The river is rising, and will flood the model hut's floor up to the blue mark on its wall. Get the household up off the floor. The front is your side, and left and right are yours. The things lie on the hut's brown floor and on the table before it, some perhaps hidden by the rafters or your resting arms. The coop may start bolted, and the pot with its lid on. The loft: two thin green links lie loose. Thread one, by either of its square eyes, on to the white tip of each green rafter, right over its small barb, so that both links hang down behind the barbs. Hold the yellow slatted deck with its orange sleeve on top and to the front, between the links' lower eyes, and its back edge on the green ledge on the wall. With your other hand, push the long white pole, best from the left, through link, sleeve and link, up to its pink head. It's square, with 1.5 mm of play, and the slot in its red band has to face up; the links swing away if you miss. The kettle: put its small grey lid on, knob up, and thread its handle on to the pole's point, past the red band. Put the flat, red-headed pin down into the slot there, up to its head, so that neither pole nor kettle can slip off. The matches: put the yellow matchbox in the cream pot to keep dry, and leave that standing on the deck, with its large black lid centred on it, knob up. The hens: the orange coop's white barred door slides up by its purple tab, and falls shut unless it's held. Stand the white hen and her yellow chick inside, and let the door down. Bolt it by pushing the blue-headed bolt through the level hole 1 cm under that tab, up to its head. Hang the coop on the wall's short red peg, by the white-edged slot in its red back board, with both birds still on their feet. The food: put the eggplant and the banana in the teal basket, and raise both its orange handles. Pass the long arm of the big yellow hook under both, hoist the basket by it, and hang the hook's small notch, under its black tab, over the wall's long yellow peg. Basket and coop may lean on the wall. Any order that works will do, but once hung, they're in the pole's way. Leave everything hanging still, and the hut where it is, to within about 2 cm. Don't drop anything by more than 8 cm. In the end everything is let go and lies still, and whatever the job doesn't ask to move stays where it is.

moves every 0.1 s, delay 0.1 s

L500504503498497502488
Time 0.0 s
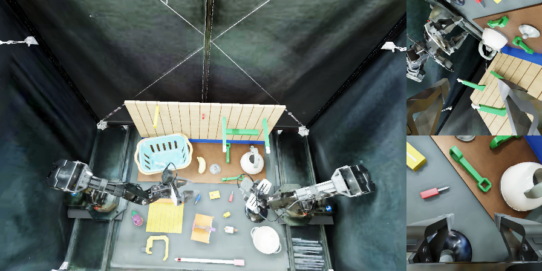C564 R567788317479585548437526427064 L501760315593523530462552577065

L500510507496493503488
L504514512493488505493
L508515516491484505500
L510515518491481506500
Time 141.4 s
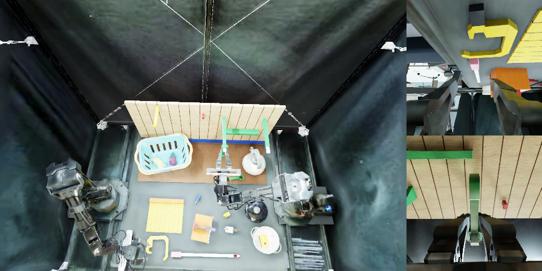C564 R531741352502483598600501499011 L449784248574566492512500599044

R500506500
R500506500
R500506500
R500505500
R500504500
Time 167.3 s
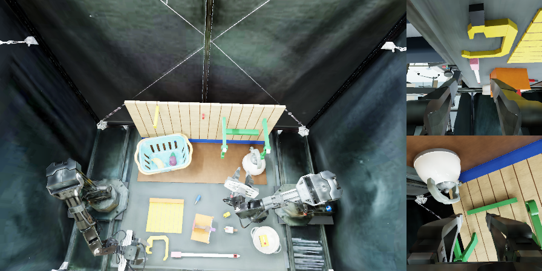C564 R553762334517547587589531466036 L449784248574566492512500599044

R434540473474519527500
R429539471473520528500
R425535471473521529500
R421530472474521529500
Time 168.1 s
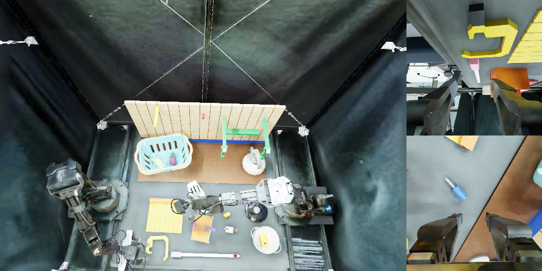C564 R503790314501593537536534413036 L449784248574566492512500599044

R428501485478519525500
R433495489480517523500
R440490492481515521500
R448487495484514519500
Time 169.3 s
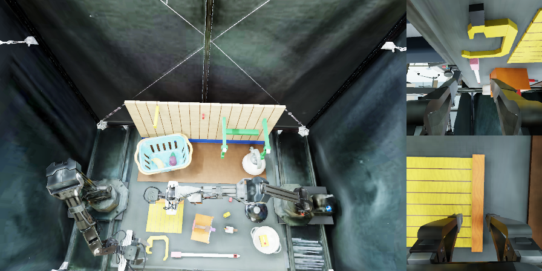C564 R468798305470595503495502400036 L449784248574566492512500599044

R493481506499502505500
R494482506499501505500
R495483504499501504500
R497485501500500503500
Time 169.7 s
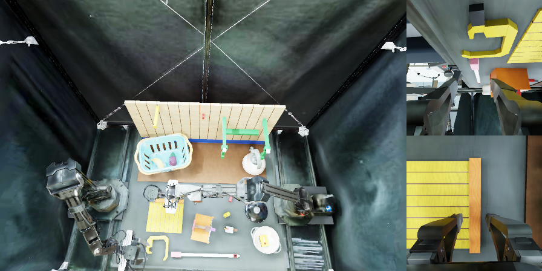C564 R467796306468595503494501400036 L449784248574566492512500599044

R499491499
R499494499
R500498499
hold
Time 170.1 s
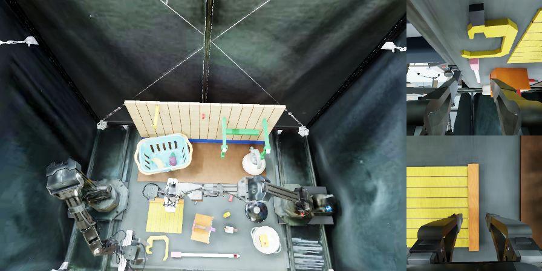C564 R466793307466594503494501400036 L449784248574566492512500599044

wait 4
R496512500
R488531500
R486542500
R493538500
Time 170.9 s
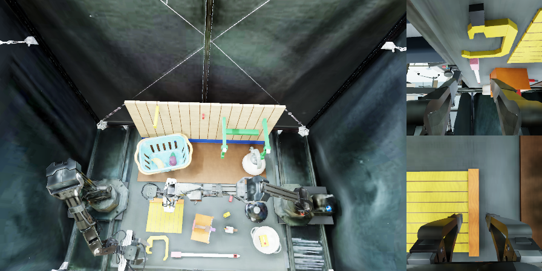C564 R463795307464593503494501400036 L449784248574566492512500599044

R498523500
R499513500
R500513500
R501510500
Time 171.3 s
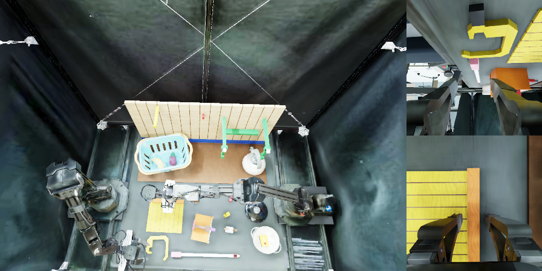C564 R462801307464593503494501400036 L449784248574566492512500599044

R501506500
R500503499
hold
hold
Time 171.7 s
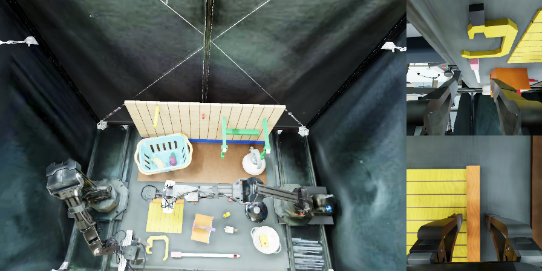C564 R462803307465594503494501400036 L449784248574566492512500599044

hold
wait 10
R501501500500501500463
R500499500500500500463
R500500500500500500478
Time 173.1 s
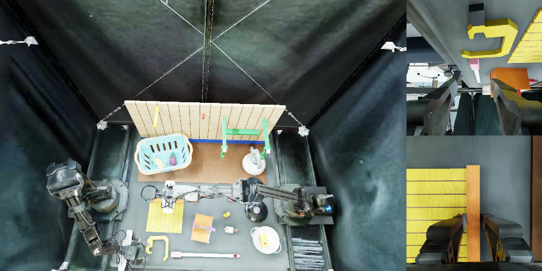C564 R462803307465594503494501400021 L449784248574566492512500599044

R501500500500500500481
R500500500500500500481
R501500500500500500481
R501494500
R501488500
R501487500
R500482501
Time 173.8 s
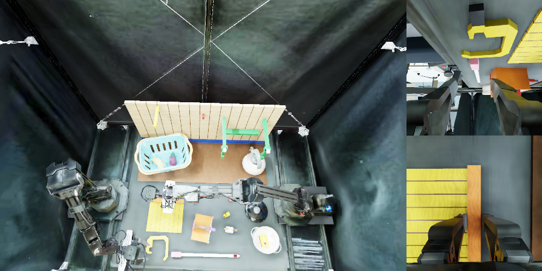C564 R462803307466594503494501400020 L449784248574566492512500599044

R498476500
R497476500
R496473500500500503490
R496470500500500503490
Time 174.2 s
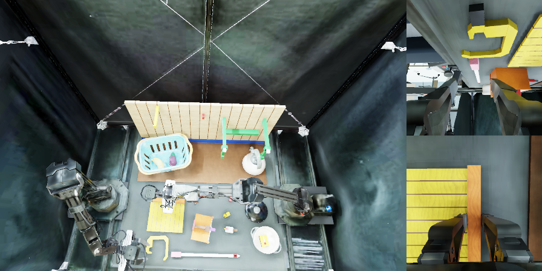C564 R463801307468595503494501400020 L449784248574566492512500599044

R495471500500500503490
R495475500500500504490
R495479500500500504490
R496482500500500504490
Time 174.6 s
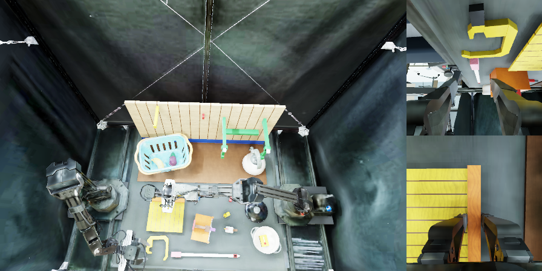C564 R463798307468595503494501400020 L449784248574566492512500599044

R496482500500500504490
R497482500500500503490
R499489500
R499494500
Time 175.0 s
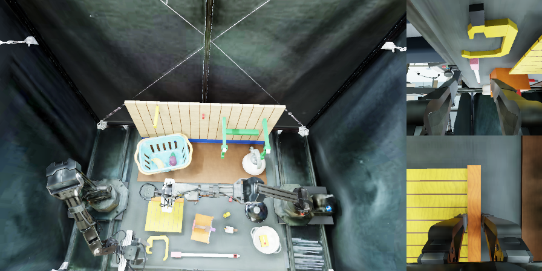C564 R462795307466594503494501400020 L449784248574566492512500599044

R498495500
R499496500
R499498500
R499497500
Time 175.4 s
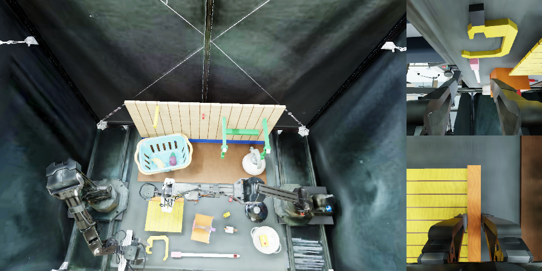C564 R462794307466594503494501400020 L449784248574566492512500599044

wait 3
R501500500499501500490
R503497500498505499490
R507493501496510498490
R513490501494515496490
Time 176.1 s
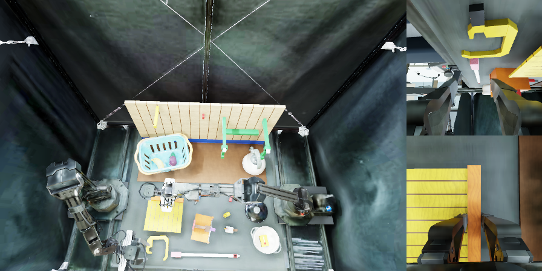C564 R462792307466594503490500400020 L449784248574566492512500599044

R518487501493519495490
R522486501491522494490
R525484501491525492490
R528483503490528491490
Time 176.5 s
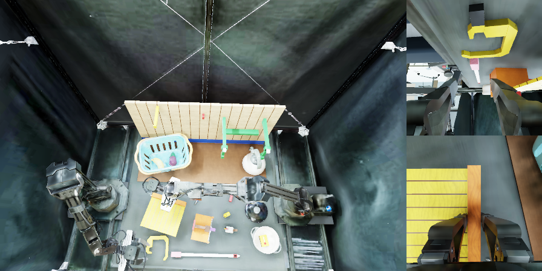C564 R467785305470595502467491406020 L449784248574566492512500599044

R531482505490530491490
R532482506491531490490
R533482507492532490490
R534483506492531489490
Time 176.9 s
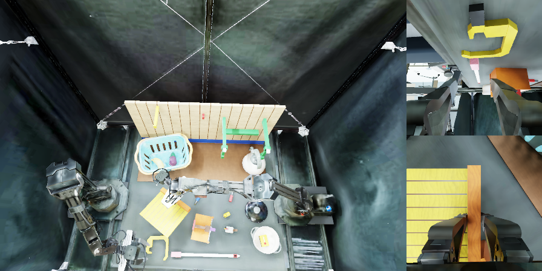C564 R476776304478598499434485427020 L449784248574566492512500599044

R533485504493530489490
R532487504494528489490
R530489505495526490490
R527492505496523491490
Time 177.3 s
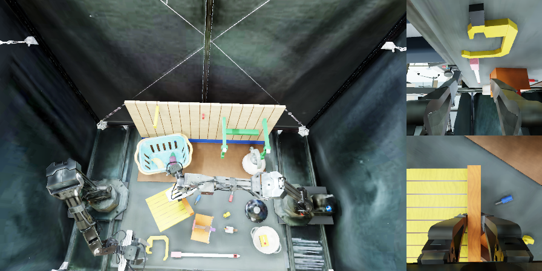C564 R486767303487599497411487457020 L449784248574566492512500599044

R523496506497519492490
R518499506498515493490
R514504506498510494490
R509508506499505495490
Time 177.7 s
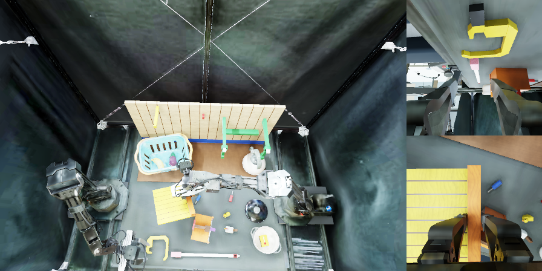C564 R492762303491599495403490478020 L449784248574566492512500599044

R505510506500502496490
R504511505500502496490
R504511506500502496490
R504512505500501496490
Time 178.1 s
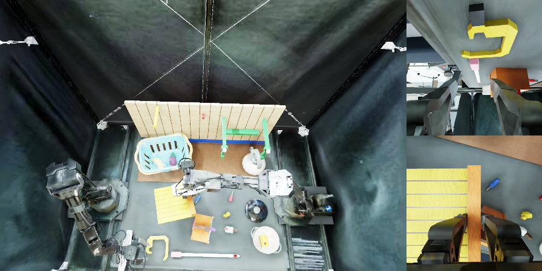C564 R493761303492600494402491480020 L449784248574566492512500599044

R503510505500501497490
R502509504
R501508502
R500506501
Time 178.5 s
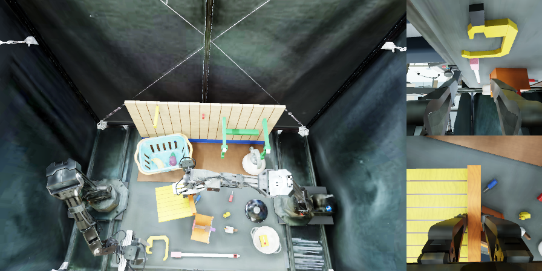C564 R494762304493600494402492481020 L449784248574566492512500599044

R500506500
R500503500
R500502499
hold
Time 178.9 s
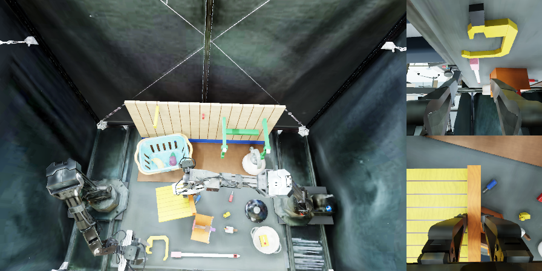C564 R494764304495600494402494481020 L449784248574566492512500599044

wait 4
R501499499
R503499499500503499490
R507498500500507498490
R512495500500510497490
R516490500501513497490
R520484500501516497490
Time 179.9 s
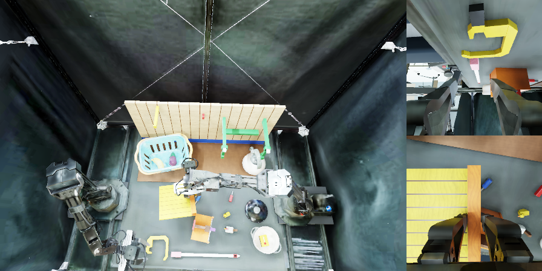C564 R497766304499600495400499491020 L449784248574566492512500599044

R523482500501519497490
R526482499501521497490
R529483500502522496490
R532484499503524495490
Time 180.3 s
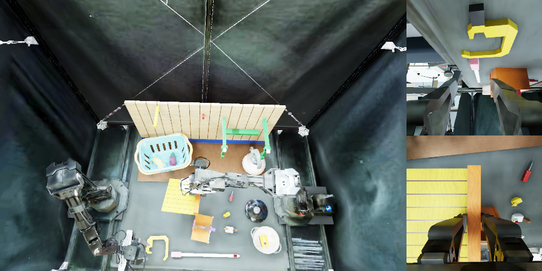C564 R504763305504600495401505516020 L449784248574566492512500599044

R536484500503526494490
R537485500504526494490
R539486500504527494490
R540488501505528493490
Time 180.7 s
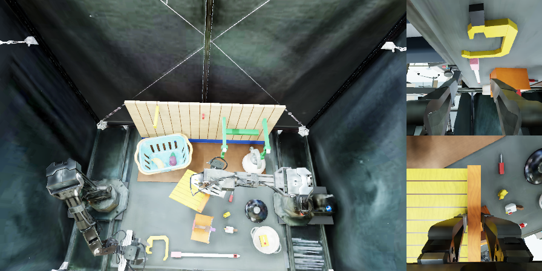C564 R516759305511599497414511549020 L449784248574566492512500599044

R541490501506528493490
R542491501506527493490
R542492500507526493490
R541493500507526493490
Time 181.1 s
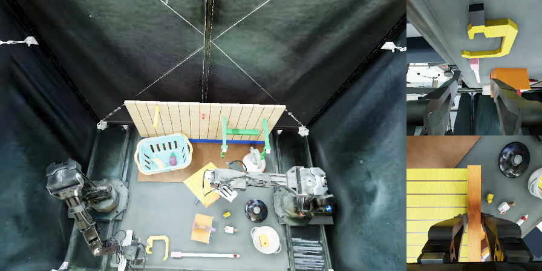C564 R529756306519598498438513578020 L449784248574566492512500599044

R540494501508525494490
R538496500507523494490
R536497500507521494490
R534498500507519494490
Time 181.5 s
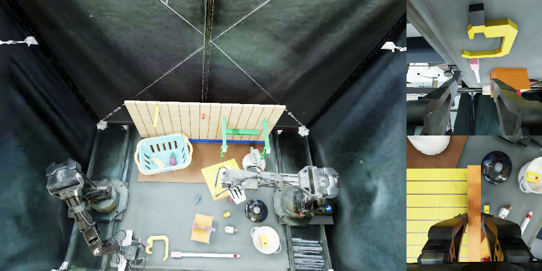C564 R542754307525597499468509594020 L449784248574566492512500599044

R530498499506517495490
R526499499506514495490
R521500499505511496490
R517501498503508496490
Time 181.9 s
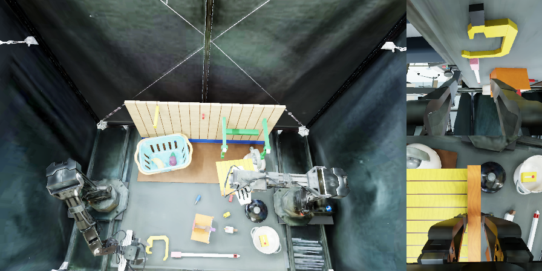C564 R551754308530595500490503599020 L449784248574566492512500599044

R512501498502505497490
R507501498
R504501498
R503501498
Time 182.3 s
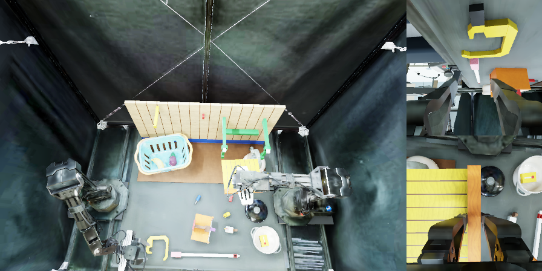C564 R554754308531595501496501600020 L449784248574566492512500599044

R503501498
R502501498
hold
hold
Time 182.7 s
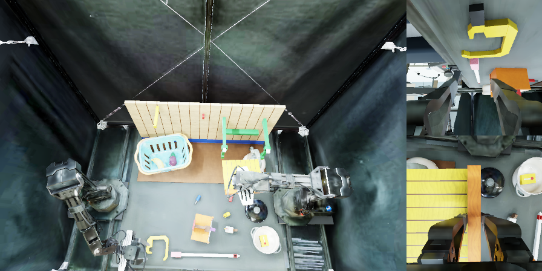C564 R555754307533595501496500600020 L449784248574566492512500599044

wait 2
R501501503500504499490
R501502506500508499490
R500502512500507500490
R501502517499504500490
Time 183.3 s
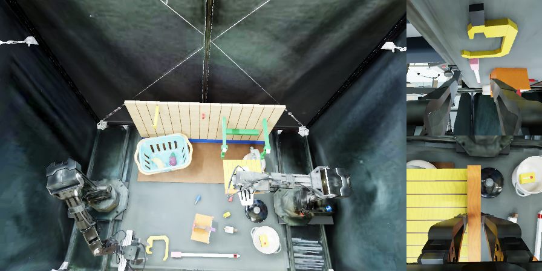C564 R555754308533594500500500600020 L449784248574566492512500599044

R500503521
R500503521
R500502521
R499502520500502499490
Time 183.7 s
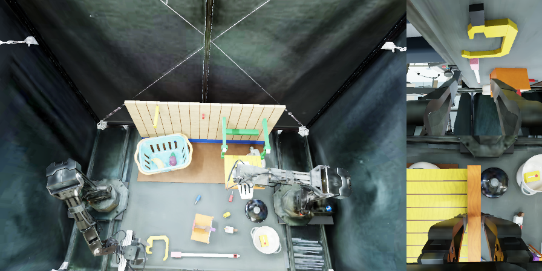C564 R556754313533594499502501600020 L449784248574566492512500599044

R499502514
R498501515
R497500517
R498500521
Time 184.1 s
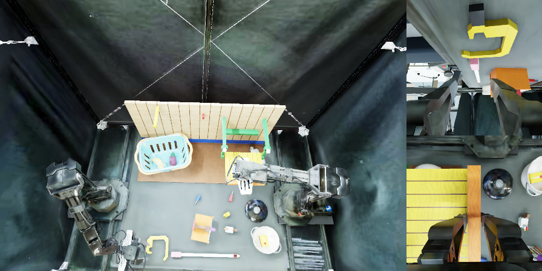C564 R556755318534594498503501600020 L449784248574566492512500599044

R497499522
R497499522
R496499522
R496499518
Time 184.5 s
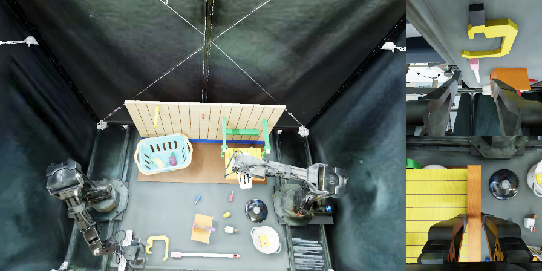C564 R557755324535594498503501600020 L449784248574566492512500599044

R496499519
R497499520
R497499522
R497500522
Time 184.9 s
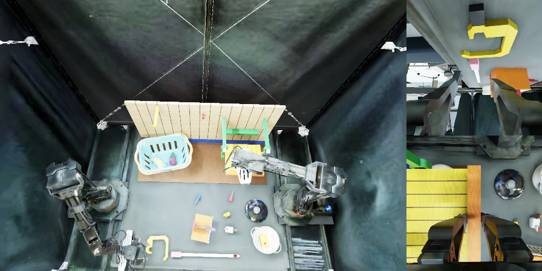C564 R557755329535594498503501600020 L449784248574566492512500599044

R497499523
R497499523
R497499520
R498499519
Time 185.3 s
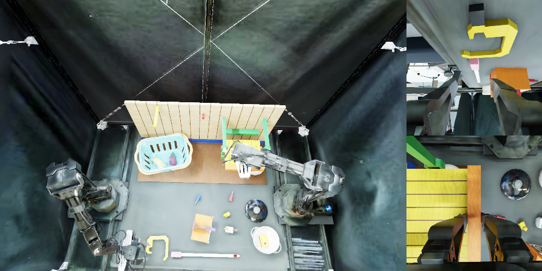C564 R557756334535594498503501600020 L449784248574566492512500599044

R497499519
R497499519
R498498518
R498499517
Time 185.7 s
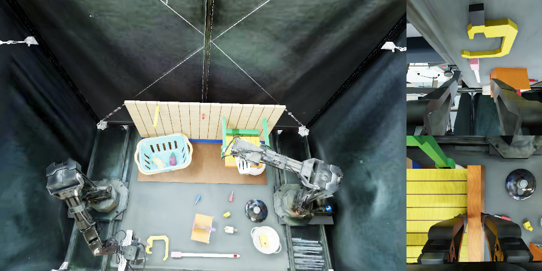C564 R557756339535594498503501600020 L449784248574566492512500599044

R497498517
R497499515
R498498514
R498498514
